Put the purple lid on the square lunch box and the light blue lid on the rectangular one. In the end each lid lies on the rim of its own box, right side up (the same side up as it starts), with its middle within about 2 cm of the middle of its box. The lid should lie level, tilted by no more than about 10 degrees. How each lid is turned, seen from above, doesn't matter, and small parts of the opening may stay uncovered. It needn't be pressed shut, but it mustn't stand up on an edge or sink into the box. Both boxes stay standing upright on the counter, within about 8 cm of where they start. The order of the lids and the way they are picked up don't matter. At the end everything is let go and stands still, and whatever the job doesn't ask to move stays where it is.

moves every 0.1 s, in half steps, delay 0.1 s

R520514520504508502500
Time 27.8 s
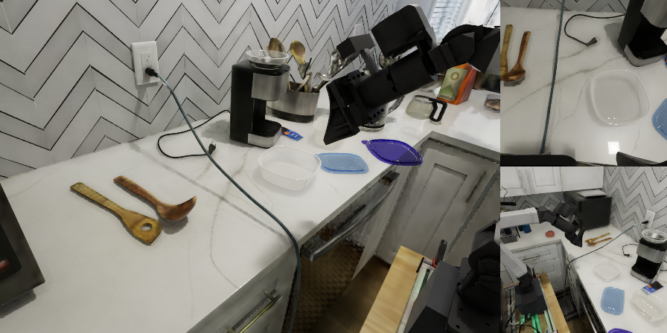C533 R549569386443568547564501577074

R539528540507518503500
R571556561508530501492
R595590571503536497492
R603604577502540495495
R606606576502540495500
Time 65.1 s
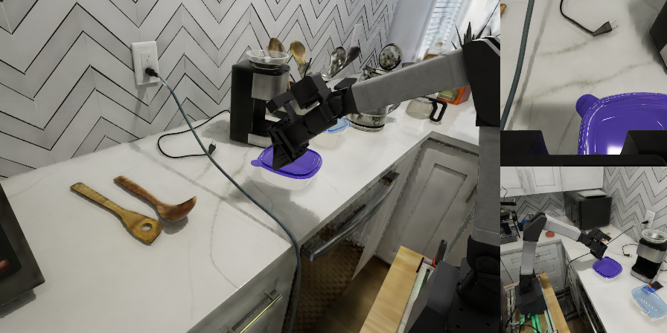C533 R525607414441573534553503585022

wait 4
R499496502
R499496502
R499496502
R499496502
R499496502
R499496502
R499496502
R499496502
R499496502
R499496502
R499496502
R499496502
R498478504505500504500
R497460503507500508500
R496436505510500511500
R496414505515500515500
R519402487515500515518
R544400470512500512518
R567416449507498508522
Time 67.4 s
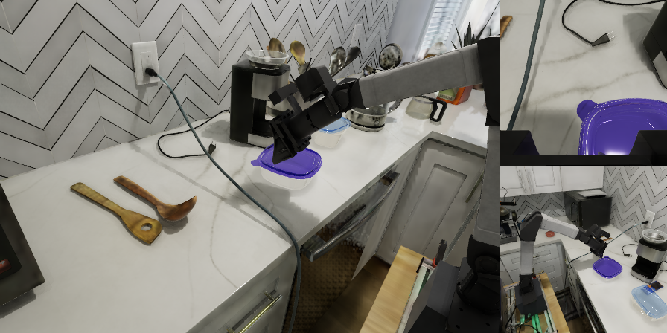C533 R527597412438569537553502585040

R576440444505498504514
R578458449502500501520
R572462451501498503512
R556468459501498503512
R543472467503496503505
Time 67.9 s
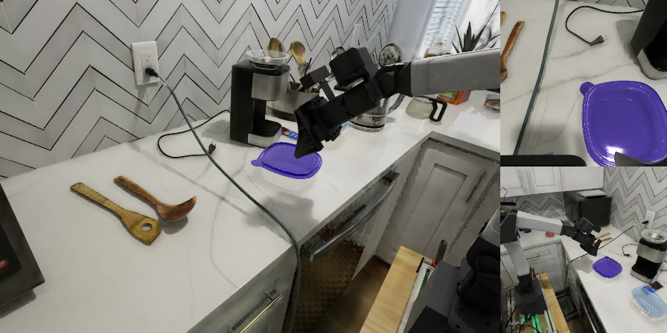C533 R539588404438568539554501584070

R526486477
R519496482
R513502486
R512502488
R512500488
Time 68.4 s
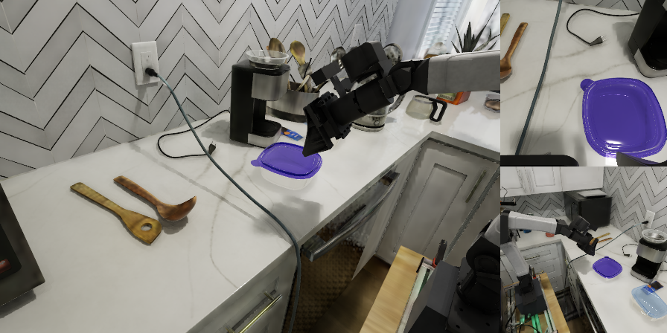C533 R542585402437567540553500584074

R512500488
R509496491
R503496493
R502498496
hold
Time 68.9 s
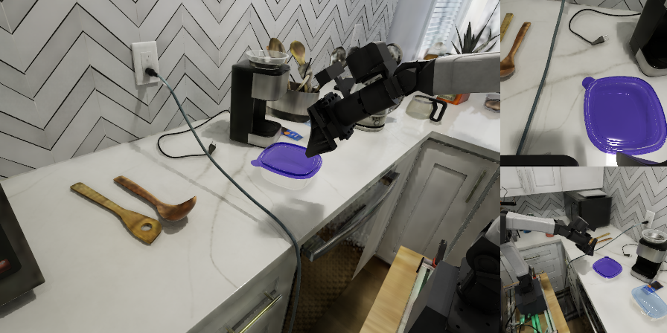C533 R543585400436567539552500585074

hold
hold
hold
hold
hold
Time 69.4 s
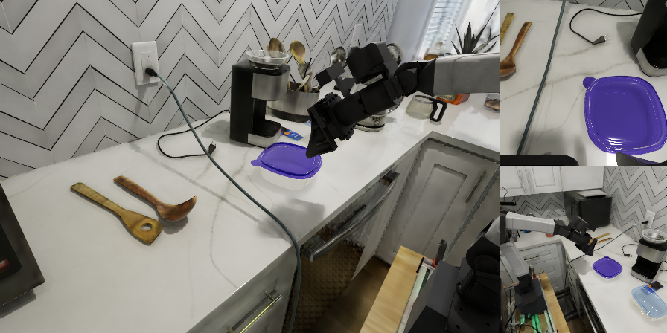C533 R543585400436567538552501585074

hold
hold
hold
hold
hold
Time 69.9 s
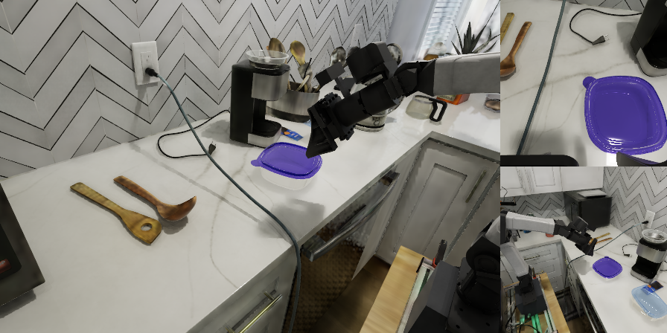C533 R543585400436567539552501585074

hold
hold
hold
hold
hold
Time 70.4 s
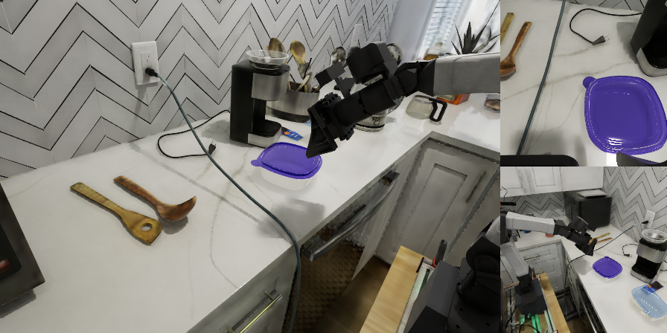C533 R543585400436567539552501585074

done
